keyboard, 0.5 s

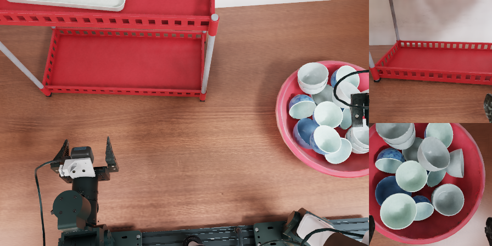R 422 610 250, 19 88 43, 98 -22 0, 97. L -234 723 196, -9 13 99, 100 3 8, 96. Camera 899, 0 95 33, 100 0 0

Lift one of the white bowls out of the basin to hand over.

R> f19 w18 k6 q8 j1 x40
